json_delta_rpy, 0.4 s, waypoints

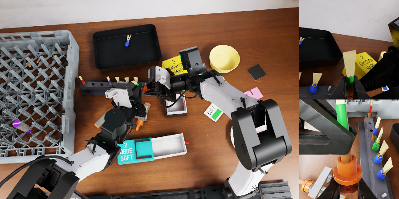R 360 -2 128, 7 88 -47, 100 -8 1, 20. L 353 30 170, 89 -42 -16, -34 -86 38, 8. Camera 21 11 915, 36 -2 -93, -8 -100 -1

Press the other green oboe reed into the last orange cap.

{"right": {"position": {"x": 0.2, "y": 0.0, "z": 0.1}, "rotation": {"roll": 0.0, "pitch": 0.1, "yaw": 0.0}, "grip": 0.17}, "left": {"position": {"x": 0.4, "y": -2.8, "z": -5.5}, "rotation": {"roll": -0.3, "pitch": -0.3, "yaw": 0.1}, "grip": 0.02}}
